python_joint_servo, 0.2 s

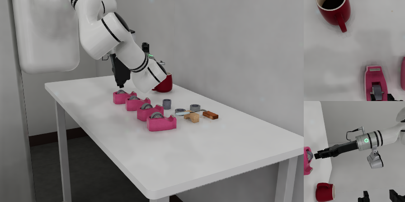R joints 18 94 42 64 -2 57 -229, 341 -16 240, 36 93 4, 3 -5 100, 45. L joints -67 -73 -13 -104 117 -56 278, 315 176 84, 18 -1 -98, -9 -100 0, 29. Camera -184 -1149 440, 42 86 -29, 90 -44 0
right.servo_j([0.308, 1.638, 0.733, 1.111, -0.039, 0.999, -3.990])
right.gripper.move(0.045)
left.servo_j([-1.175, -1.271, -0.225, -1.814, 2.035, -0.980, 4.846])
left.gripper.move(0.029)

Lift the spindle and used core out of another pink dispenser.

right.gripper.move(0.046)
left.servo_j([-1.162, -1.290, -0.214, -1.788, 2.051, -0.968, 4.844])
left.gripper.move(0.028)
